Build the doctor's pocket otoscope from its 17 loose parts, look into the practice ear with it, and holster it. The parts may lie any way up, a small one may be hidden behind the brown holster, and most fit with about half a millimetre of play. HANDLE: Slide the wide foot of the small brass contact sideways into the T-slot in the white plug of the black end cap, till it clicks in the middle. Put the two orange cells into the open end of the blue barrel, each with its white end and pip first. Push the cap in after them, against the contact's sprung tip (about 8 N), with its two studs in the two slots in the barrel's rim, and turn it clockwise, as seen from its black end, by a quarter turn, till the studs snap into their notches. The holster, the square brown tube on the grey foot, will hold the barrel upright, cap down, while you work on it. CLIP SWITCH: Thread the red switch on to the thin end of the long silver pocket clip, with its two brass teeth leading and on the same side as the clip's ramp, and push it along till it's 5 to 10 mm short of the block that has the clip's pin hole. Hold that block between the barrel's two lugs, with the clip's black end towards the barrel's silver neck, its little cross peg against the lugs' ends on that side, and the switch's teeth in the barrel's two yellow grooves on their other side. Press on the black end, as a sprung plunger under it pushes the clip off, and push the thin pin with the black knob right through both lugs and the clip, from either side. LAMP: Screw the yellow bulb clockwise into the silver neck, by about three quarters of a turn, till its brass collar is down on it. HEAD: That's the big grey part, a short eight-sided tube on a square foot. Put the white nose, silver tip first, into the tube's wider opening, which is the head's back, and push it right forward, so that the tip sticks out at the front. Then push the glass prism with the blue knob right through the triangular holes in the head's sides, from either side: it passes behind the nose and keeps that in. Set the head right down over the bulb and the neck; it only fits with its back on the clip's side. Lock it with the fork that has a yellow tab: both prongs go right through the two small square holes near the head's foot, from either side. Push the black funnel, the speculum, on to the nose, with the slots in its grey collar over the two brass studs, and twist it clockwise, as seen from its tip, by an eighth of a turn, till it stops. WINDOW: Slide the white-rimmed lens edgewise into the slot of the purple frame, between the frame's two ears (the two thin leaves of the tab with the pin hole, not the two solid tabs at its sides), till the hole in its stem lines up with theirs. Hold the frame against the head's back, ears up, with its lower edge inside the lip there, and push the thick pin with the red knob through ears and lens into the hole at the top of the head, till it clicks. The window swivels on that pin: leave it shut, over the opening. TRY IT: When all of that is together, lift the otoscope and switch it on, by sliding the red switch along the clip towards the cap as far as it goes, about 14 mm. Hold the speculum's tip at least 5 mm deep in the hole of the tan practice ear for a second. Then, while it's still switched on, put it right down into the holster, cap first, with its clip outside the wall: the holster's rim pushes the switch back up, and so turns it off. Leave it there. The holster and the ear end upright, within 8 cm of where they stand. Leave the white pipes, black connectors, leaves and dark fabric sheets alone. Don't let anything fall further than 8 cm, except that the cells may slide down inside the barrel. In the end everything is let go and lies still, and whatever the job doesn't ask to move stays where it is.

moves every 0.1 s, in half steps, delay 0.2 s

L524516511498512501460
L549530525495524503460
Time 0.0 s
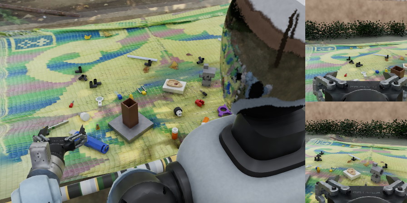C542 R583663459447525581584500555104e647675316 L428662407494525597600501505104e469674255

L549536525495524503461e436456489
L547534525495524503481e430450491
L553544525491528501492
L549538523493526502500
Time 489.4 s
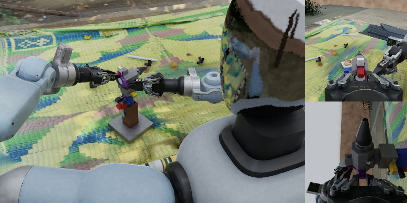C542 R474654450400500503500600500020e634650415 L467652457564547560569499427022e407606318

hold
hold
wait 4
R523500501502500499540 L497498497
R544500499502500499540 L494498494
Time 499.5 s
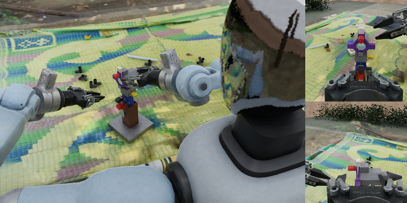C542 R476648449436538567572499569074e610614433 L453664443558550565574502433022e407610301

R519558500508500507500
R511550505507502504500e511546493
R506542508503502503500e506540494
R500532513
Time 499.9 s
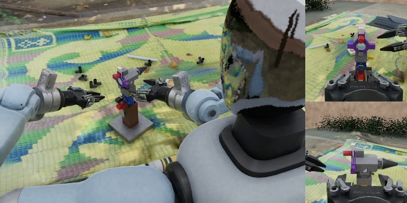C542 R480658449433527569572499570074e615622431 L453664443558550565574502433022e407610301

R494522513
R492514512502500501500
R493512508
R495514509
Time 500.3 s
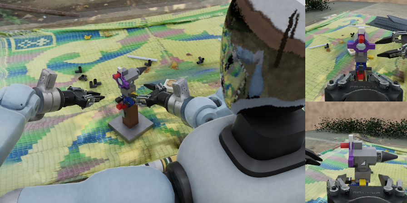C542 R480663451433526570572499569074e616627431 L453664443558550565574502433022e407610301

R493512508
R493514510
R496510505
R499504502
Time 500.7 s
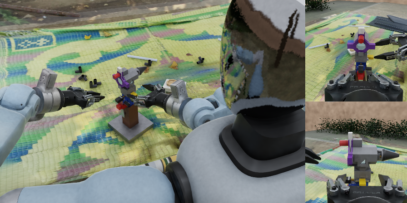C542 R478665452433525570572498569074e615628431 L453664443558550565574502433022e407610301

hold
hold
hold
R491504510501500502484
R482508518501498502484
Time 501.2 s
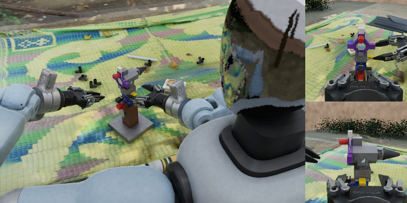C542 R478666453433525570572498569074e614629431 L453664443558550565574502433022e407610301

R478512523500498500489
R480510525
R480506523
R483504520501500502500
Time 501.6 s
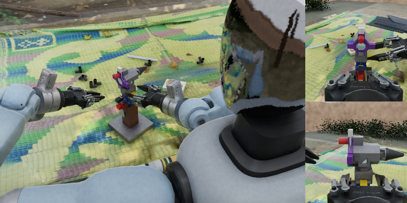C542 R475667455432524569571499570059e613629431 L453664443558550565574502433022e407610301

R487504515e494514498
R495504511
R493502508
R491502510
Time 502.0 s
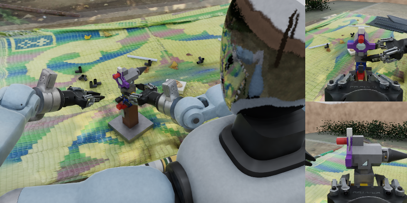C542 R471668459432523569571499570059e610631431 L453664443558550565574502433022e407610301

R488504511
R490504512
R493502508
R498502506
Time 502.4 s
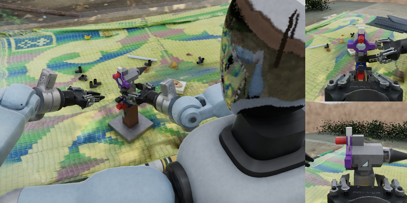C542 R470669460432523569571499570059e609631431 L453664443558550565574502433022e407610301

hold
hold
hold
R500500500499500502460
R500500500499500502460
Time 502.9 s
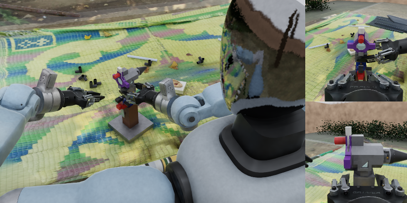C542 R469669461432523569571499570059e609632432 L453664443557550565574502433022e407610301

R499500502500500500460
R499500498500500500460
R499500498500498500460
R499500498500498500460
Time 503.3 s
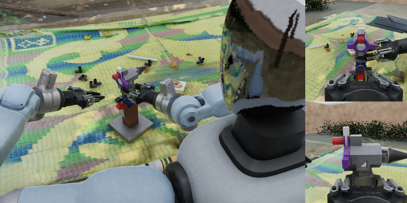C542 R469669462432522570571500570043e609632431 L453664443557550565574502433022e407610301

hold
hold
hold
hold
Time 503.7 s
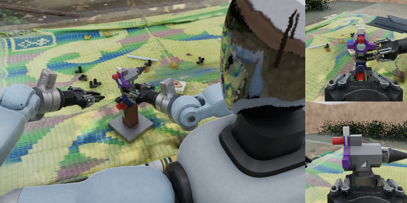C542 R469669462431522569571500570043e609631432 L453664443557550565574502433022e407610301

R499478498
R499454498
R496434499
R494416500
R494412500503500505490e506486502
R496414501e504490501
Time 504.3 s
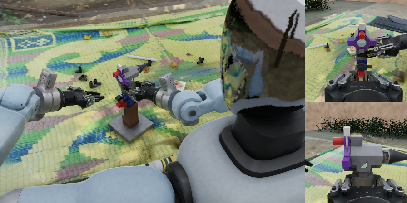C542 R470666461432526569571499570043e610629432 L453664443557550565574502433022e407610301

R495418503503500505490
R495420503505500506490
R497416503505500506490
R497418503
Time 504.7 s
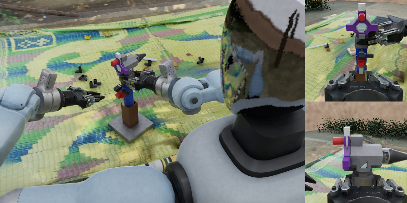C542 R469653461432526568571499571043e611626432 L453664443557550565574502433022e407610301

R497416503505502506490e499488502
R497416503505502506490e498492501
R498444501
R499466504
